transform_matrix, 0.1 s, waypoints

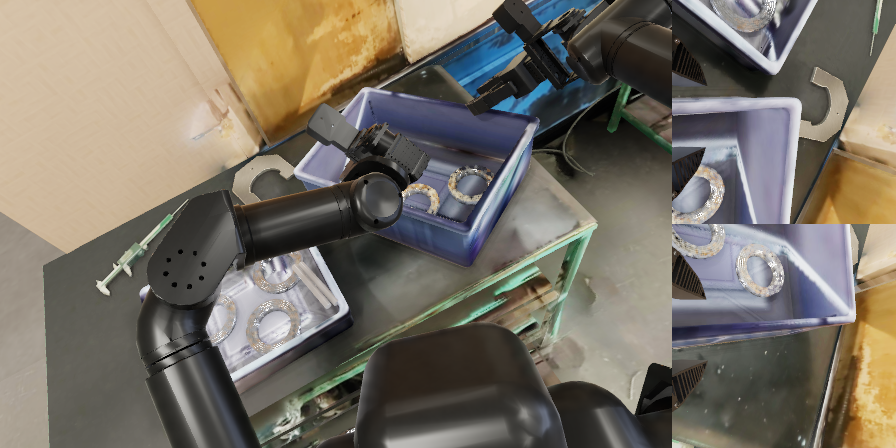R 677 -232 169, 41 58 -70, 71 -69 -15, 49. L 562 66 188, 52 40 -75, 70 -70 11, 48. Camera -3 -1 875, 56 12 -82, -16 -95 -25
right matrix: 0.572 0.709 0.414 0.677 0.435 -0.689 0.580 -0.232 0.696 -0.152 -0.702 0.169; gripper: 0.049
left matrix: 0.484 0.701 0.524 0.562 0.585 -0.705 0.401 0.066 0.650 0.112 -0.751 0.188; gripper: 0.048

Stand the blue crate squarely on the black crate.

right matrix: 0.616 0.644 0.454 0.662 0.376 -0.747 0.549 -0.229 0.693 -0.167 -0.702 0.179; gripper: 0.056
left matrix: 0.550 0.593 0.588 0.572 0.515 -0.795 0.321 0.069 0.658 0.126 -0.742 0.198; gripper: 0.056
